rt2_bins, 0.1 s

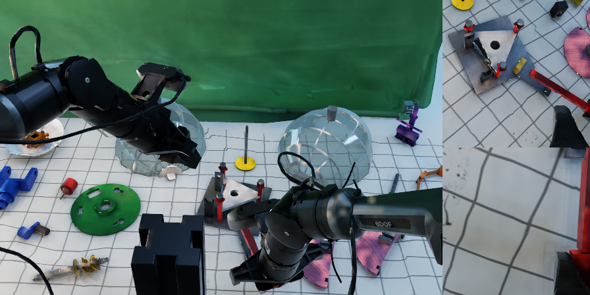R 241 -85 47, 23 9 -97, 38 -92 1, 24. L 316 49 245, 35 -53 -77, -62 -75 24, 23. Camera -228 -36 718, 76 5 -64, 6 -100 0

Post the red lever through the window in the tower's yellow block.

0 131 130 126 128 129 127 214 128 128 128 128 128 128 195
